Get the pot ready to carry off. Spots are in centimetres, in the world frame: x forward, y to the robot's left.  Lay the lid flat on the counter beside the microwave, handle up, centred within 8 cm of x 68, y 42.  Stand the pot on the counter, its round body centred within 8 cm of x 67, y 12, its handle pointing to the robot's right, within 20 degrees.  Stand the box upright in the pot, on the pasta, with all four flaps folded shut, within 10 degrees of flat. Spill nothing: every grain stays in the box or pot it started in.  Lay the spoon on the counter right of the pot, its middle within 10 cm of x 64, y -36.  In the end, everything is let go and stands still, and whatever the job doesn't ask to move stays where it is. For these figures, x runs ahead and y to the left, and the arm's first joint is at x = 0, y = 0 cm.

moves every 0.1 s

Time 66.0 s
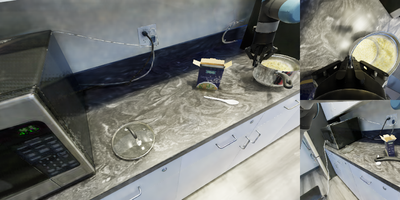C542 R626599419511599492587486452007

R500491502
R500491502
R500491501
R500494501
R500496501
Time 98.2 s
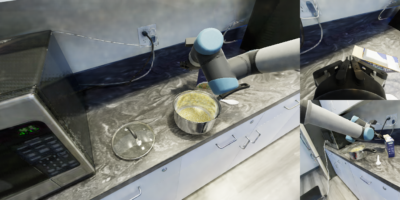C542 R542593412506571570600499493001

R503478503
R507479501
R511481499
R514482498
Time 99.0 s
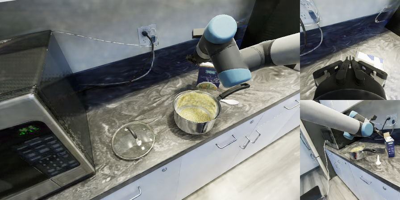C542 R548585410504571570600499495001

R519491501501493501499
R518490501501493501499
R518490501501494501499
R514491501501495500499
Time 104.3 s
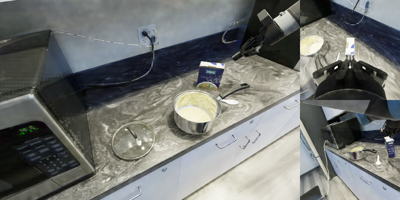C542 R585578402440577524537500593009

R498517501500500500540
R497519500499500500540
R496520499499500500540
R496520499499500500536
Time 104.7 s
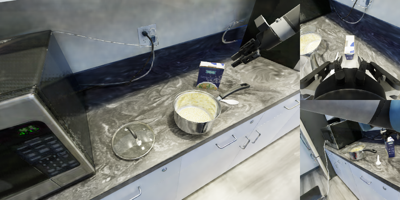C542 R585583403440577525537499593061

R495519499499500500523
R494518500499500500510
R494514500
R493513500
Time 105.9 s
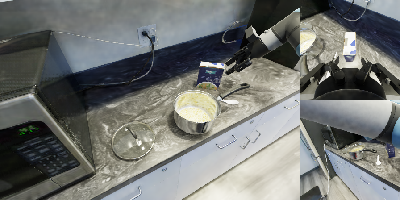C542 R580592404441577525538500593078

R494507501
R495507500
R495506500
R496506500
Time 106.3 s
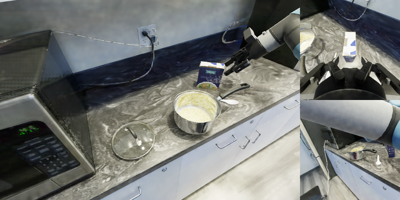C542 R579594405441577525538499593078

R496506500
R496506500
R496506500
R496506500
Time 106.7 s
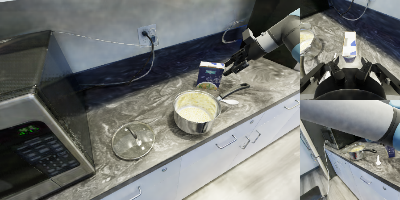C542 R578595405441577524538500593078

R496505500
R496505500
R496505500
R496506500
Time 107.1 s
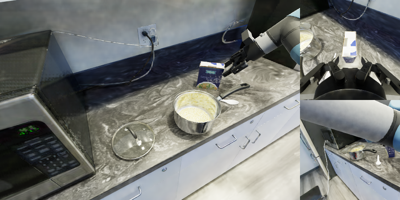C542 R578595405441577524538500593078

R496505500
R496505500
R496505500
R497504500
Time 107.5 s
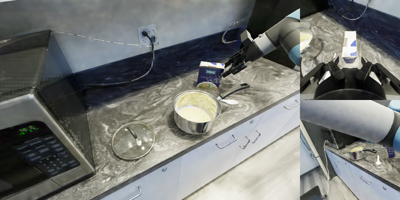C542 R577596405441577524538500593078

R497503499
R498503499
R498503499
R499502499
hold
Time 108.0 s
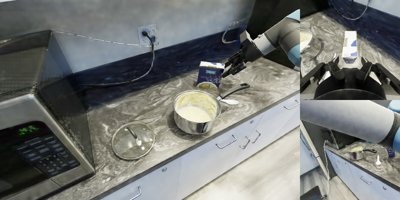C542 R577597405441577524538500593078

hold
hold
R500501500500500500460
R500501500500500500460
R500501500500500500460
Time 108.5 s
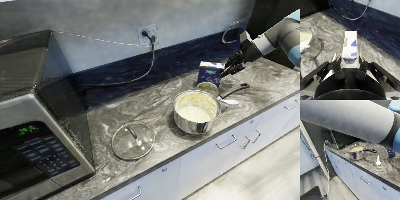C542 R577597405441577524538500593060

R500501500500500500460
R500501500500500500460
R500501500500500500461
R500501500500500500461
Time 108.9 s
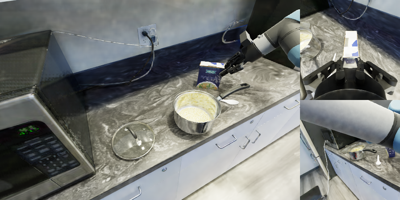C542 R577597405440577524537500593039

R500501500500500500461
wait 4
R500494499
R500488499
R500483500
R500481501
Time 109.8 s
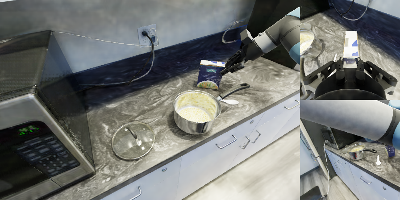C542 R577594405441577524538501593039

R500478502
R500477501
R500476502
R500477502
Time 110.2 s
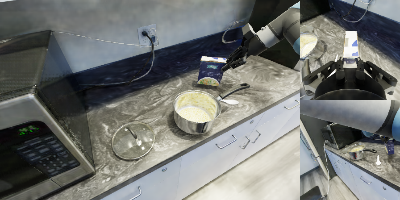C542 R577589405441577523538501593039

R500477502
R500476502
R500475502
R500475502
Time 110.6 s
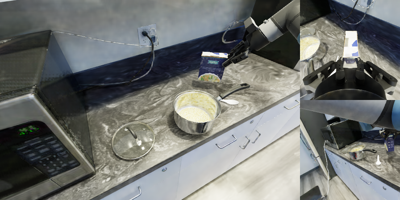C542 R577583405441577523538501593039

R500475501
R500475501
R500475502
R500477502
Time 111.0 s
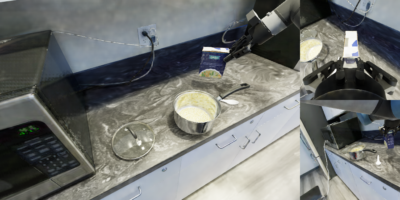C542 R577577405441577523538501593039

R500476501
R500476501
R500474501
R500475501
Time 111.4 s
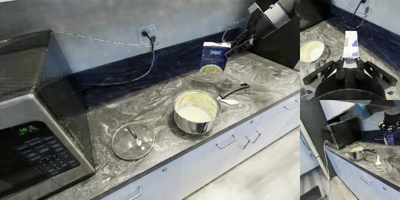C542 R577572405441577523538501593039

R500476501
R500482501
R500487501
R500491501
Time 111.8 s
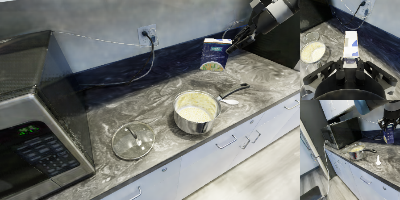C542 R577568405441577523538501593039

R500491501
R500494501
R500497500
hold
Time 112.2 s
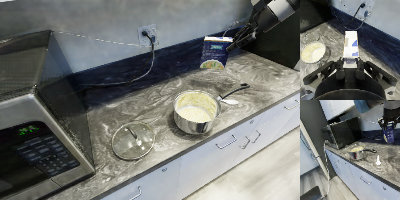C542 R577567405441577524538500593039

hold
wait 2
R494499494500501500490
R480499478499503499490
R461499454498505498490
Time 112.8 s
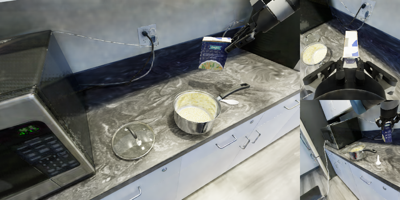C542 R573566400442577525540500592039

R447500431498508497490
R442500414499510498490
R446502404500512499490
R454503402501512501490
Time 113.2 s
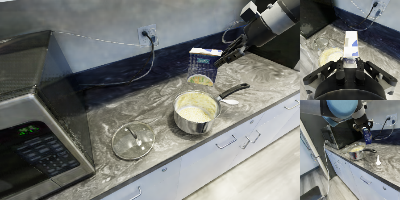C542 R553566370447578532551500586039

R465504410501511502490
R476504426501509502490
R487504452501506502490
R495504478
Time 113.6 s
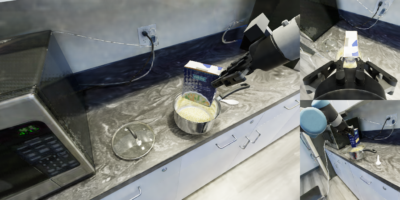C542 R544566346448576538559500580039

R499503495
R500503499
R501503499
R501503500
R500502500
R500502500
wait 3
R500507500
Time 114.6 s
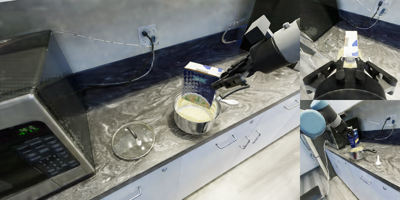C542 R544567345448576539560500580039

R500513500
R500517500
R500517500
R500517500
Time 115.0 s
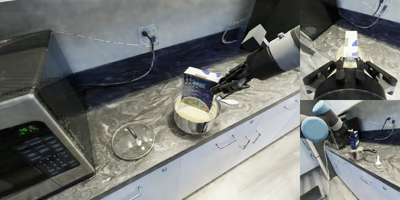C542 R544572345448576539560500580039

R501518500
R501517500
R500516500
R500515500
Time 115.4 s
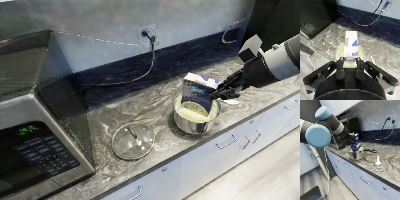C542 R544578345448576539560500580039

R500515500
R500515499
R500514499
R500513499
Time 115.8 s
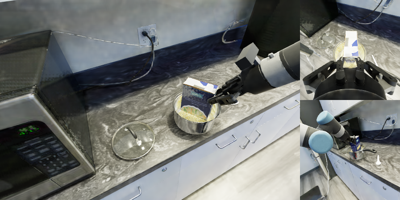C542 R544583345448576539560500580039

R500511500
R500510500
R500509500
R500509499
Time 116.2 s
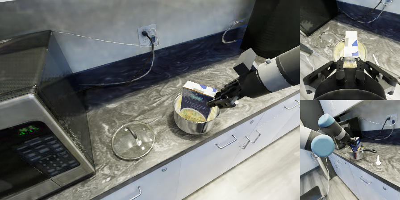C542 R544586345448576539560500580039

R500508499
R500507499
R500506500
R500506500
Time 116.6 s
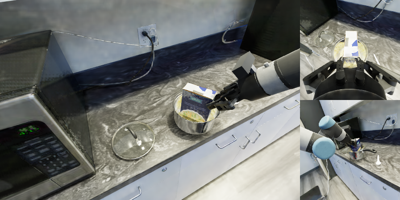C542 R544588345448576539560500580039

R500506500
R500505499
R500503499
R500503500
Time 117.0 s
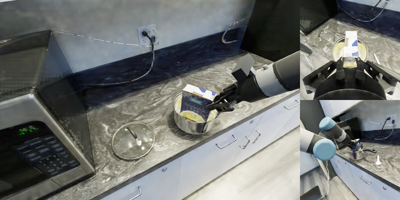C542 R544590345448576539560500580039

R500503500
R500504500
R500504499
R500504500
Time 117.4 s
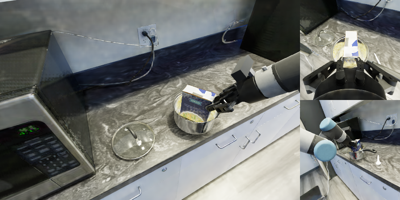C542 R544591345448576539560500580039

R500504500
R500503500
R500503500
R500503499
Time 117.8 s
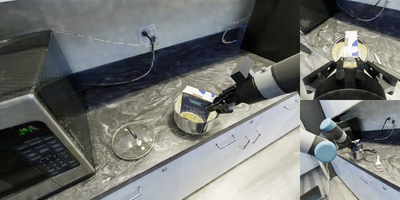C542 R544592345448576539560500580039

R500504499
R500504499
R500503500
R500502500
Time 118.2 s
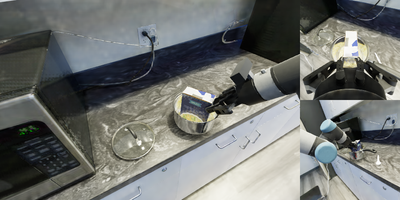C542 R544593345448576539560500580039

hold
hold
hold
R500500500499500500540
R500500499499500500540
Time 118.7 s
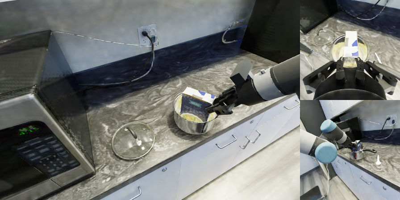C542 R544593345448577538560500580043

R501499499500500500540
R502497500501500500538
R505493498500500500525
R507489495500500500512
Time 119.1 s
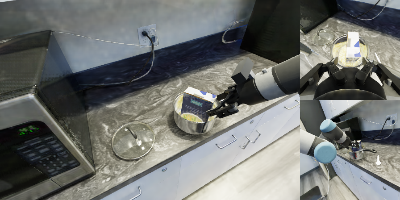C542 R545592345448576538560500580085

R509487493
R509487493
R508487495
R507486496
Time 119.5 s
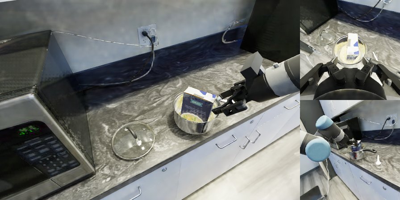C542 R548587343448576539560500580085

R505486498
R504484499
R503483501
R503482502
